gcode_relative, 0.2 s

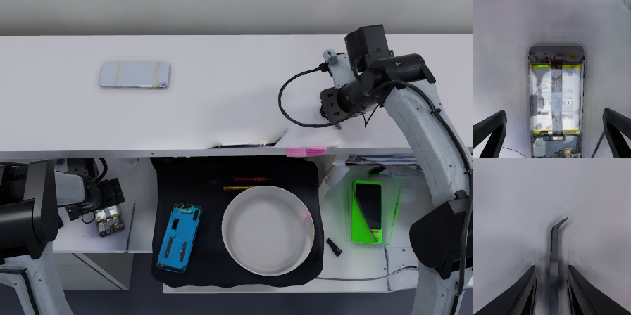R 492 -184 198, 39 17 -91, 34 -94 -2, 31. L 399 389 -100, 31 13 -94, 38 -92 0, 94. Camera 5 42 856, 49 -3 -87, -1 -100 3

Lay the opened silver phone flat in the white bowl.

T1 G91 G1 X0.0 Y0.0 Z0.0 A0.0 B0.0 C0.0 S32.2
T2 G91 G1 X-1.2 Y-1.7 Z-10.5 A0.0 B0.1 C-0.4 S93.4
